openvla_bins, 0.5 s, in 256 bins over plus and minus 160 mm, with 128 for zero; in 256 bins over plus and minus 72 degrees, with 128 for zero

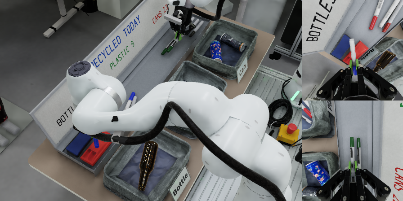R 130 -299 1615, -15 76 64, -85 -42 31, 14. L -204 120 1236, -1 61 79, 97 -19 16, 14. Camera 1199, 1 -60 -80

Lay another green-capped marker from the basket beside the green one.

128 136 138 128 128 128 1 128 128 128 128 128 128 0
